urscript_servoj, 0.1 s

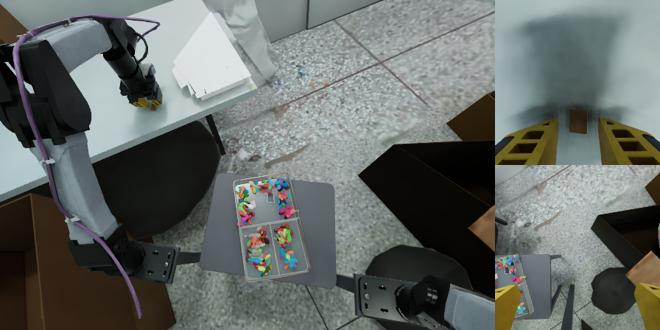R joints -12 77 98 -83 -5 -11, 278 -355 316, 49 -2 -87, 0 -100 2, 93. L joints 12 138 113 -66 0 -2, 450 403 17, -1 0 -100, 23 -97 0, 29. Camera 51 0 561, 37 11 -92, 13 -99 -7
servoj([-0.2107, 1.3429, 1.7180, -1.4430, -0.0866, -0.1910]) # right
rq_move(0) # right
servoj([0.2008, 2.4011, 1.9759, -1.1549, -0.0045, -0.0271]) # left
rq_move(174) # left

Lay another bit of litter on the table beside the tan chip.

servoj([0.1950, 2.3857, 1.9955, -1.1898, -0.0039, -0.0323]) # left
rq_move(173) # left
